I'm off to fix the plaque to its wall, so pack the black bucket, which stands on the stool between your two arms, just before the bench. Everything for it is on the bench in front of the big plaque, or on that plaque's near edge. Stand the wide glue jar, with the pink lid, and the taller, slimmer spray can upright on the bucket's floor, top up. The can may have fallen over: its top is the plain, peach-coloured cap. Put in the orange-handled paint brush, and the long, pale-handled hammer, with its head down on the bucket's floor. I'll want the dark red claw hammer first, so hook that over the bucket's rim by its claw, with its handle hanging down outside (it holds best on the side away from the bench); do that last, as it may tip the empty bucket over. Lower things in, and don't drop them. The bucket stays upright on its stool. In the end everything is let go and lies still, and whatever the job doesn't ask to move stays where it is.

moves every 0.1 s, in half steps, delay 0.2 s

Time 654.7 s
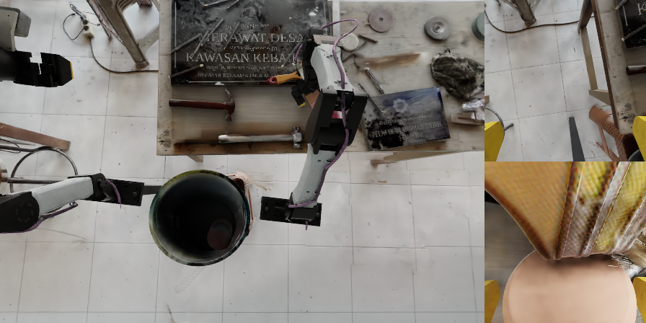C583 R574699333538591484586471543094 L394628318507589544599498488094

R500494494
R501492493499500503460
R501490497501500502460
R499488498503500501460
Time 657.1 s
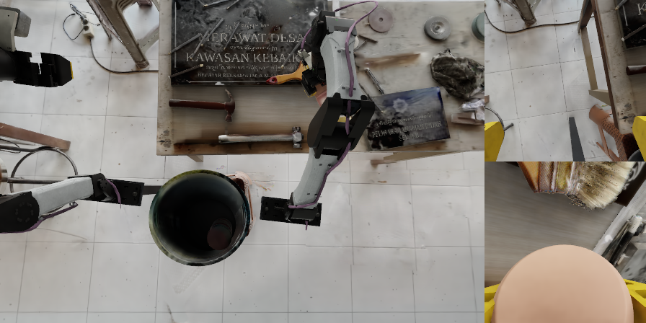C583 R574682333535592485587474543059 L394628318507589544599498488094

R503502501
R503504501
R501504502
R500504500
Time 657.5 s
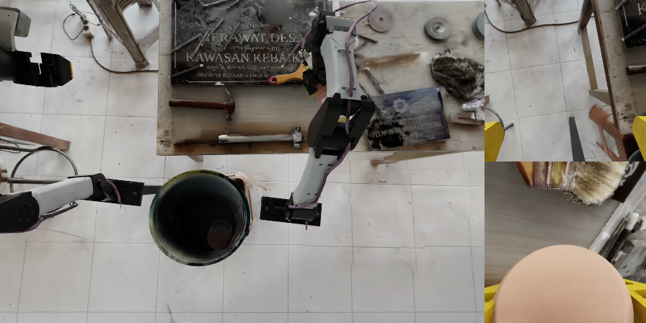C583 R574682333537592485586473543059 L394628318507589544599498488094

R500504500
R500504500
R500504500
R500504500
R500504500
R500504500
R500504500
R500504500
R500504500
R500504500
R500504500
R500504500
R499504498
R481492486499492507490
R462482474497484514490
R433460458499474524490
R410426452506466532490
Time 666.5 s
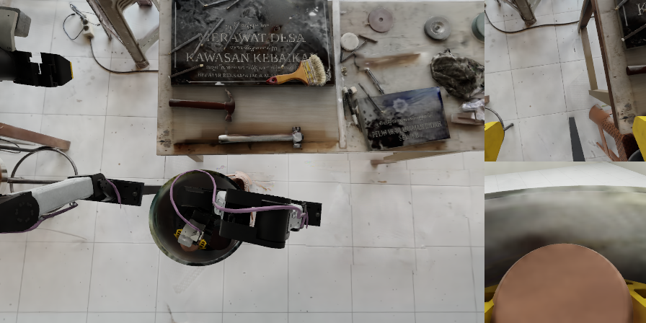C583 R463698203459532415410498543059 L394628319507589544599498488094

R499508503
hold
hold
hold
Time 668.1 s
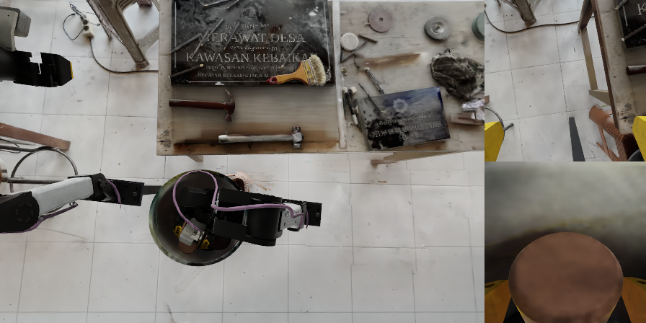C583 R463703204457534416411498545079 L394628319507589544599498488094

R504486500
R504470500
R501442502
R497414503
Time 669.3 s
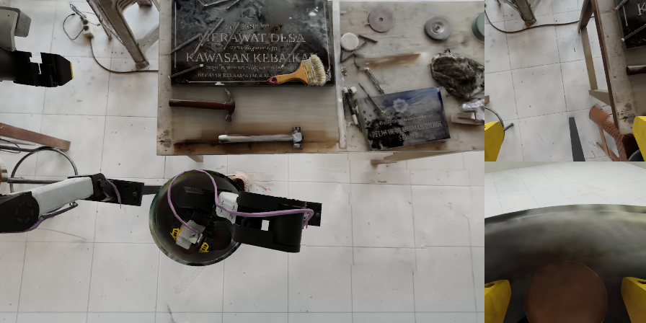C583 R464694203459535416410500544079 L394628319507589544599498488094

R498490501
R498494501
hold
hold
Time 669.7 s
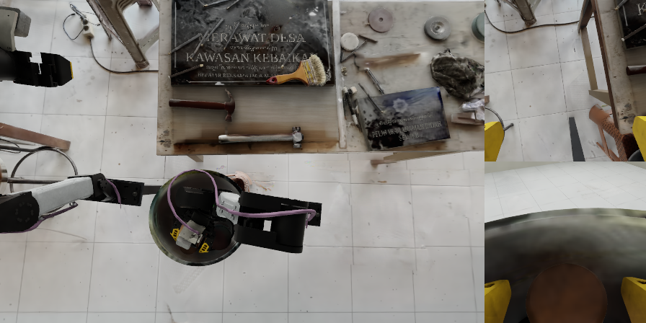C583 R463692203459534416410499544079 L394628319507589544599498488094

hold
R501490502
R499476503
R500460504
R498452505
R497446508
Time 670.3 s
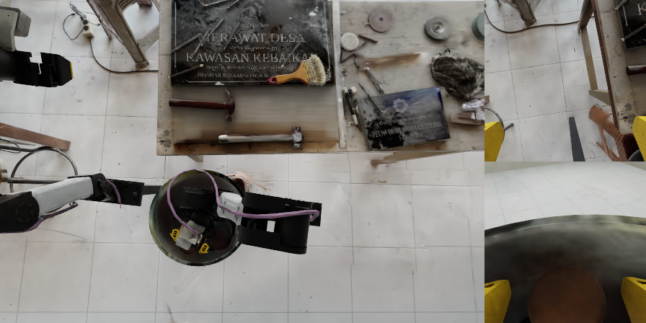C583 R464689203459534416410499544079 L394628319507589544599498488094

R499444507
R502440516502502495500
R506438526505502491500
R517444549509506484500
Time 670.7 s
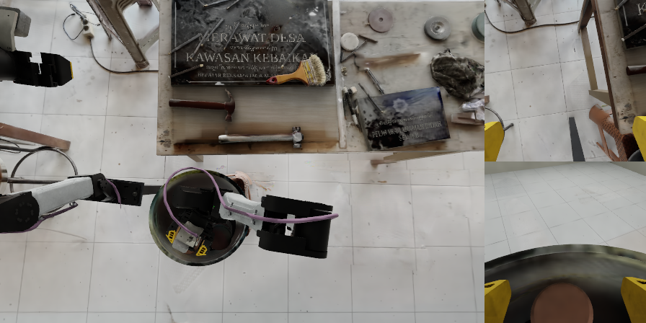C583 R463680205457534416410497544079 L394628319507589544599498488094

R529454568514510477500
R552474587519516467481
R569486597523520461481
R583496611528522452489
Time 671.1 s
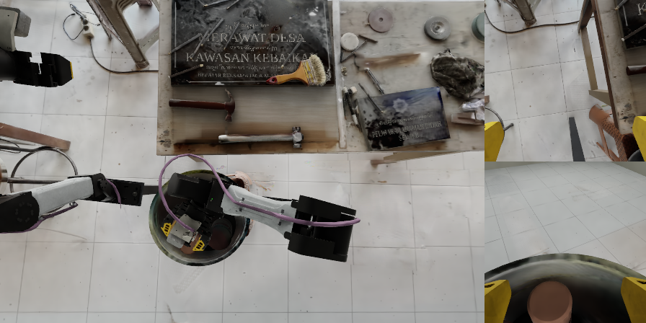C583 R464668218452542423414497552066 L394628319507589544599498488094

R593500618531522449500
R597504625532518446500
R602510625531516442500
R602514625528514441500
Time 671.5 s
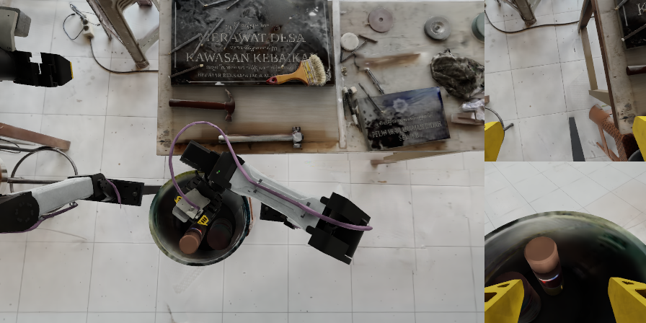C583 R473664240449561440425502566060 L394628319507589544599498488094

R599522624525512438500
R597526625521510440500
R596526627519508441500
R595524630520508442500
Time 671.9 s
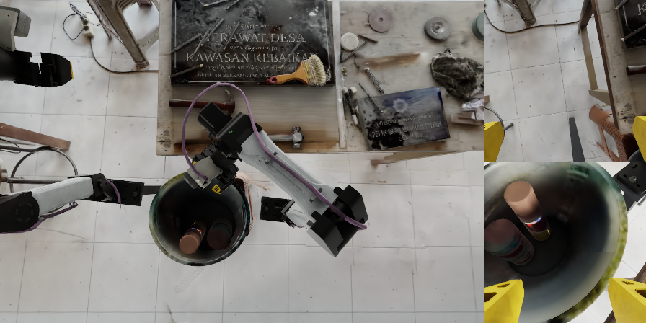C583 R484663264457579457435506575060 L394628319507589544599498488094

R594526628519508445500
R597526625517508446500
R598526627515508447500
R600528626515508447500
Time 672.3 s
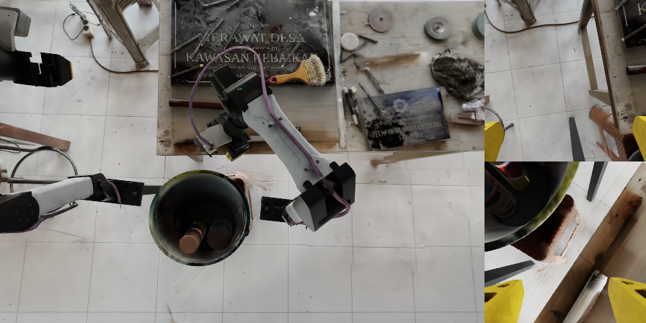C583 R495665288471592472444507582060 L394628319507589544599498488094

R602530625515510447500
R604532620516510448500
R606532619514512449500
R609534620514514449500
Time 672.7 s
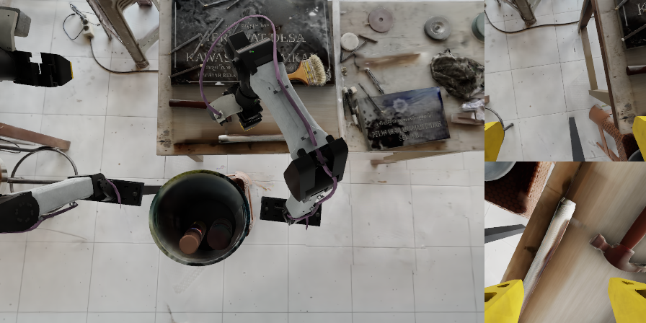C583 R507667310488598487453506588060 L394628319507589544599498488094

R610536620514514449500
R612540612514516449500
R612540608515518451500
R604538592512516454500
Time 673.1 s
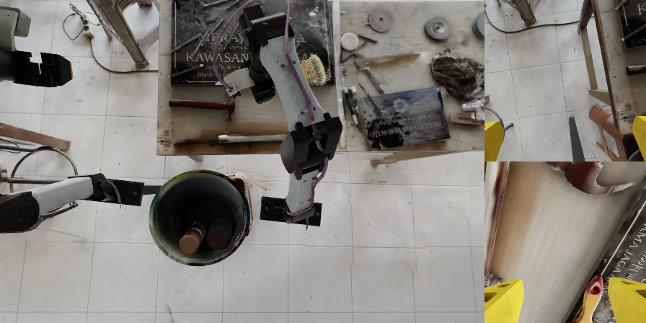C583 R521670332505600500463502593060 L394628319507589544599498488094

R592536579511516459500
R574540556508512467500
R560542543506510472500
R541536527502508478500
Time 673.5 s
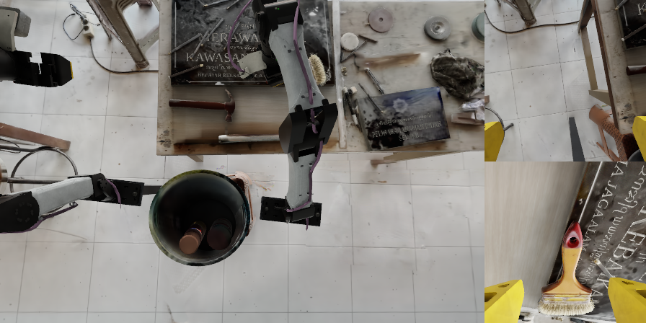C583 R532673344519598508470498595060 L394628319507589544599498488094

R530532516498506484500
R520528507497504486500
R519522503496504489500
R518520501496504489500
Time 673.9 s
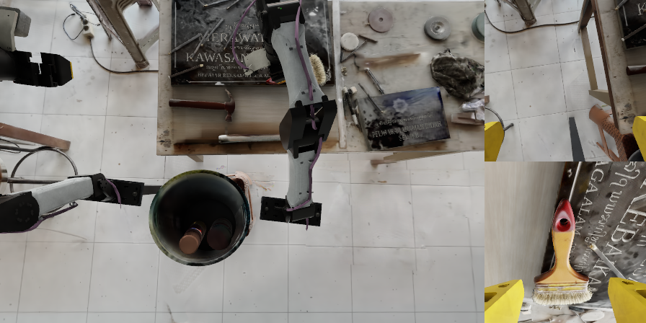C583 R535675347523597510471497596060 L394628319507589544599498488094

R517520500494502490500
R514520499494502491500
R512514497495502493500
R507506495
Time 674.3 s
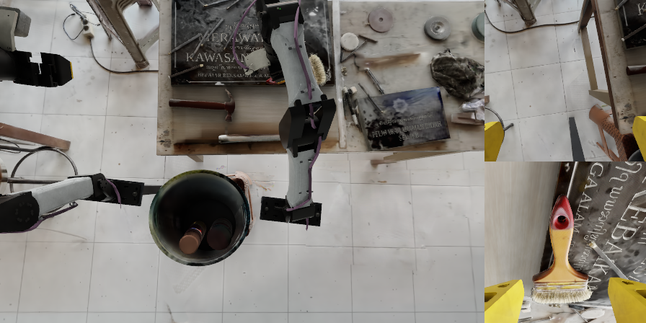C583 R536677348526596509472499596060 L394628319507589544599498488094

R502502495
hold
hold
hold
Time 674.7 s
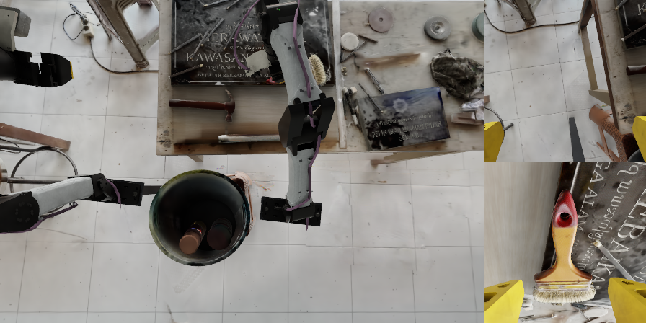C583 R537678347528596508473500596060 L394628319507589544599498488094

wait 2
R498530501498504501500
R499560503498508501500
R503584503498506501500
R506594509
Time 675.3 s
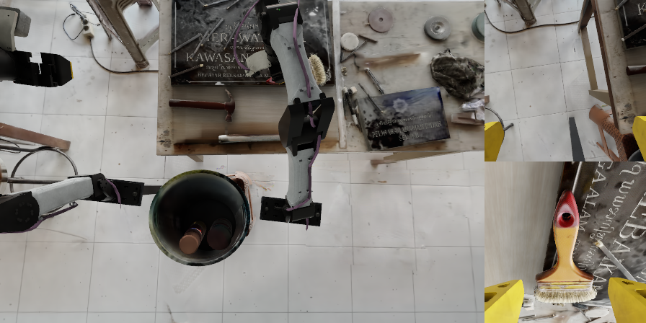C583 R537682346528596505474503597060 L394628319507589544599498488094

R509580518505502502500
R510566524510502503500
R508550525510502504500
R506544521510500503500
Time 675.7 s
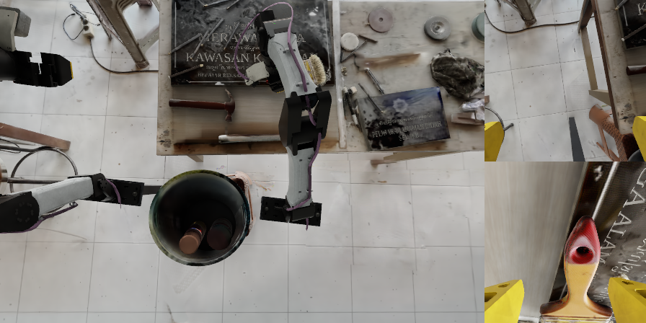C583 R539693345529596502476505597060 L394628319507589544599498488094

R500530517508500503500
R499520513505498502500
R498512512
R499508507
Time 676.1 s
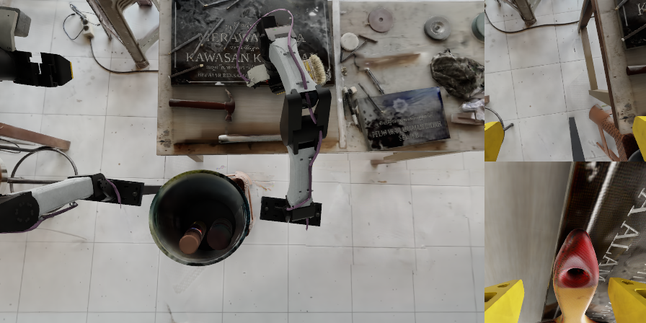C583 R540698347529596505477502597060 L394628319507589544599498488094

R500508504
R500508504
R501508502501498502460
R500506500500498500460
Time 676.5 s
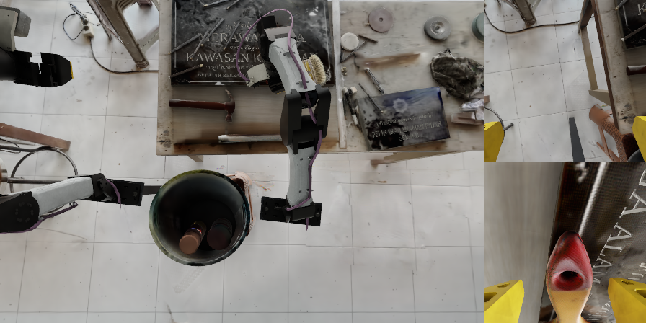C583 R539698348528596506476501597051 L394628319507589544599498488094

R500504500500500500460
R500502500500500500471
R500502500500500500471
R500502500500500500471
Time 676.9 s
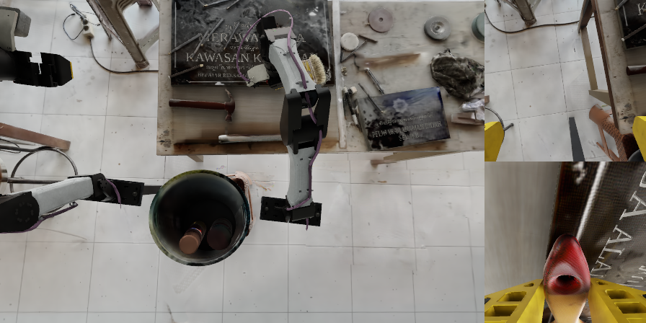C583 R540699348528596506476501597030 L394628319507589544599498488094

R500488500
R500474500
R500452500
R500432500
R501406502
R501394497
R503418490
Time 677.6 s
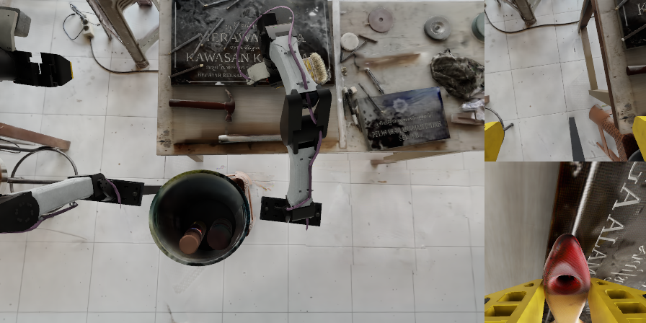C583 R539693349528596507476500597030 L394628319507589544599498488094

R503448486
R503474481493500499490
R503478486
R502478495
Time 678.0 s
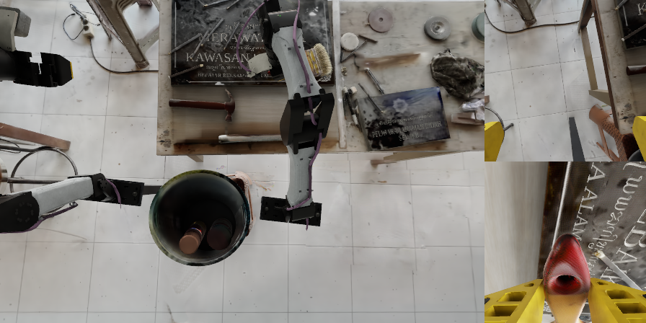C583 R539686348528596506476501597030 L394628319507589544599498488094

R501478497
R500482500
R500488500
R500492500
